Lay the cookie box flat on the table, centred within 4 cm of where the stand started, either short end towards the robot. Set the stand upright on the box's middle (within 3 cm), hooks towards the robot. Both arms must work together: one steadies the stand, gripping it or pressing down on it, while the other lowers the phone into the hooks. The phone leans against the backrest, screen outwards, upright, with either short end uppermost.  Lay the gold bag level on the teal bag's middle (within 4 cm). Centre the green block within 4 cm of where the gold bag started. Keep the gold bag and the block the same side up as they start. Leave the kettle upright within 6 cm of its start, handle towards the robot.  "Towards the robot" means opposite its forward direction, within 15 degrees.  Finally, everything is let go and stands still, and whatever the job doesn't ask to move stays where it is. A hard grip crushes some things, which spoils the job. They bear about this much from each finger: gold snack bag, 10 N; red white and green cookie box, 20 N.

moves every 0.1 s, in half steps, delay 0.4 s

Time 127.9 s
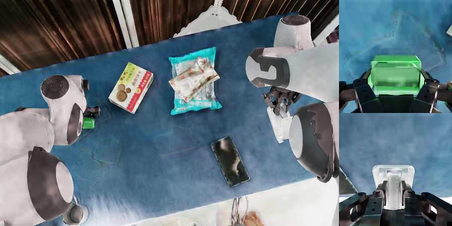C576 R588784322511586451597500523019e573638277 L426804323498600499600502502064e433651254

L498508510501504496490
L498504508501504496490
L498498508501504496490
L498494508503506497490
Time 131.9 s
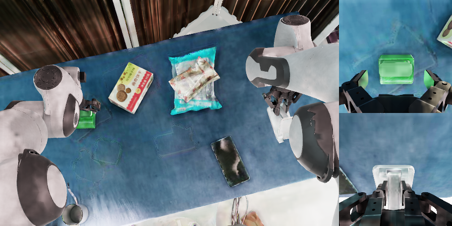C576 R588784322511586451597500523019e573638277 L426795328501600500600499501085e432646252

L553502577504462501500
L550510582504460501500
L547516585504460501500
L549518588505460503500
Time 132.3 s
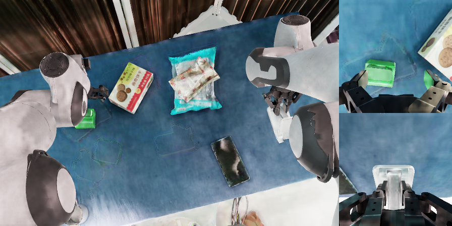C576 R588784322511586451597500523019e573638277 L435788334503600501599497516085e436644253

L550520590505458503500
L550518590505460503500
L551522588505458503500
L544524583505458503500
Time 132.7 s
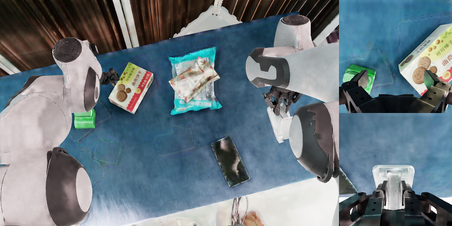C576 R588784322511586451597500523019e573638277 L443785343504600503595495530085e441646254

L537528575505460503500
L522528555505472503500
L512538542505476503500
L507544532505478503500
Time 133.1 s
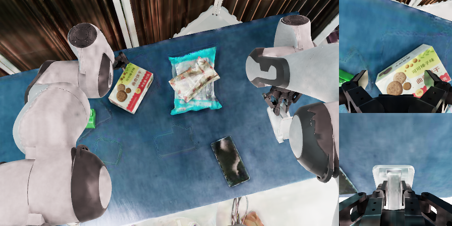C576 R588784322511586451597500523019e573638277 L451785354504600505588494547085e448652257

L506544528503478503500
L506542526503482503500
L508538527505484505500
L508534525505484505500
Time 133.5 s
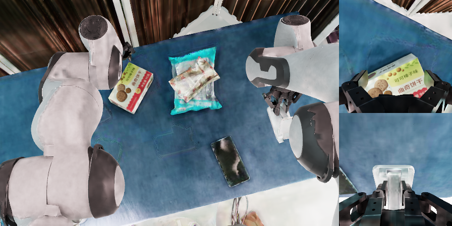C576 R588784322511586451597500523019e573638277 L456787362503600507579493560085e452659259

L510532525505484505500
L510532525503484503500
L509528523503486503500
L505524520503490505500
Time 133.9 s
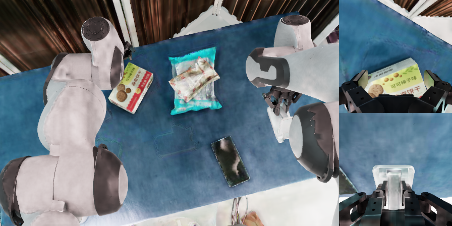C576 R588784322511586451597500523019e573638277 L457790363503600508576492565085e453663260

L502520517503492505500
L503516513503494505500
L503514513503494505500
L502514511503494505500
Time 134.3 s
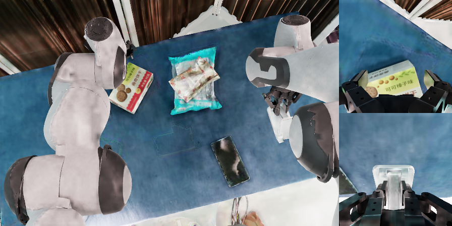C576 R588784322511586451597500523019e573638277 L458793365503600509572492569085e454666261

L504514509503496505500
L504512507
L501508504
L497502503
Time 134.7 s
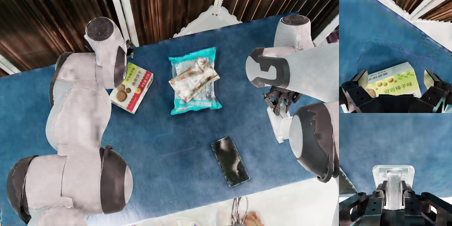C576 R588784322511586451597500523019e573638277 L458794366502600509571492570085e455668261

L495498503
L495496503
L498496501
hold
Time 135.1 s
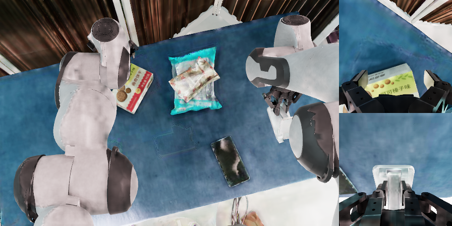C576 R588784322511586451597500523019e573638277 L459796366500600510570493571085e457670261

hold
hold
L501500496
L501500496
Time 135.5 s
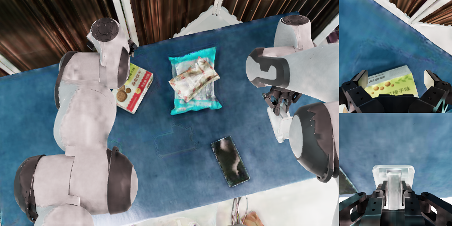C576 R588784322511586451597500523019e573638277 L458795367500599510570493571085e457671261

L501500496
L504506499500502498500
L508512502503506497500
L508512502502506499500
L506512501
L502528500
L502546500
L501562502
L502572507
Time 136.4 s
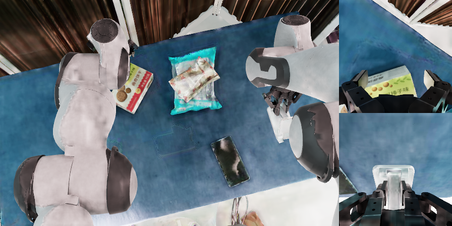C576 R588784322511586451597500523019e573638277 L459796367500599511570492571085e456672261

L502556511
L503536515504506499500
L505516505496506499500
L508502494490506500500
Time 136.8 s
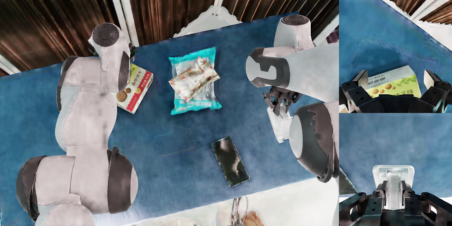C576 R588784322511586451597500523019e573638277 L459801366500599510570492571085e456675261

L506496477484502500500
L504494466482500500500
L499494454484494500500
L493494445485488501500
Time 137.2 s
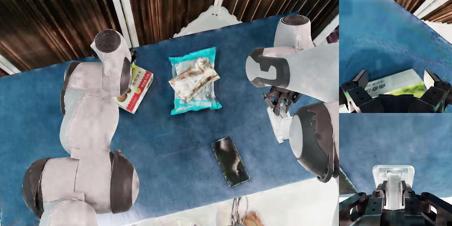C576 R588784322511586451597500523019e573638277 L459808365501599510570492571085e456681261

L492492432487484501500
L492490424489482502500
L493488420494482501500
L494486416496482501500
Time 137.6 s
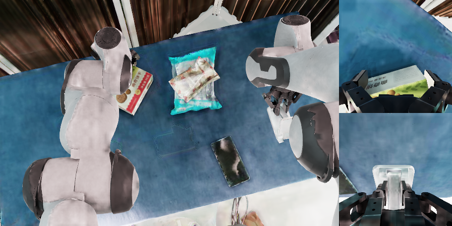C576 R588784322511586451597500523019e573638277 L459808362501600504569496572085e456680261

L498484415495482503500
L498482415495480503500
L502482416495482503500
L505480419495482503500
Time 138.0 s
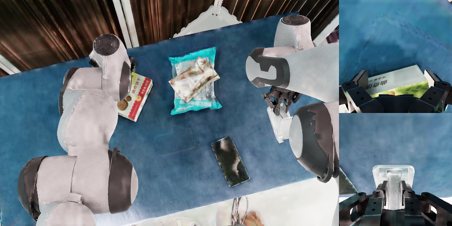C576 R588784322511586451597500523019e573638277 L459809354502600502563497578085e456674261

L509480420495482505500
L511480422495482505500
L512482425497482505500
L516482426497484503500
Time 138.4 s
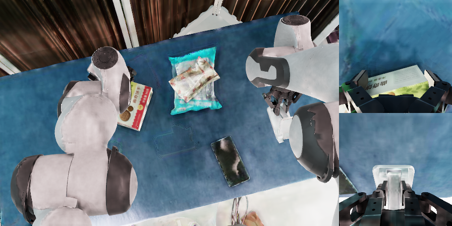C576 R588784322511586451597500523019e573638277 L459809345503600501555497584085e457667261

L518482426497484503500
L518482426497484503500
L521482429497484503500
L523482431499484504500
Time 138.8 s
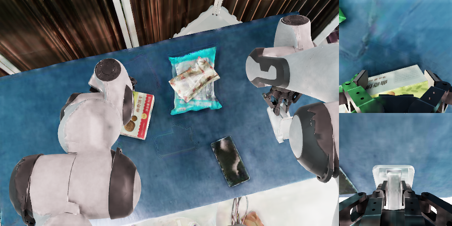C576 R588784322511586451597500523019e573638277 L461809336502600501547499588085e459661260

L526482434499484504500
L528482437499486504500
L531482440497486503500
L533482442497486503500
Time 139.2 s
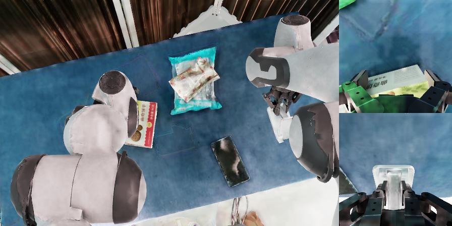C576 R588784322511586451597500523019e573638277 L464809327502600500539499592085e462656258

L538482445497486503500
L539482448499488504500
L542482453499488504500
L546482455499490504500
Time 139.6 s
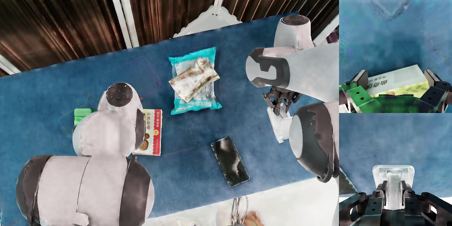C576 R588784322511586451597500523019e573638277 L469809319502600500532499595085e466653257

L548484462499490504500
L549484467500490502500
L550484473500492502500
L551484477500492502500
